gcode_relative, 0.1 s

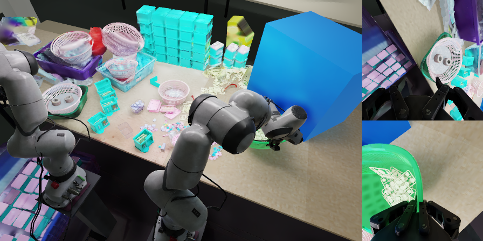R 548 -618 139, 20 8 -98, -86 -46 -22, 5. L 237 835 187, 36 -21 -91, 80 -42 42, 88. Camera -258 -435 1117, 60 25 -76, 38 -92 0

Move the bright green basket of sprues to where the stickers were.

T1 G91 G1 X4.2 Y-0.8 Z-11.4 A-0.1 B-0.1 C0.0 S0.0
T2 G91 G1 X0.0 Y0.0 Z0.0 A0.0 B0.0 C0.0 S88.4
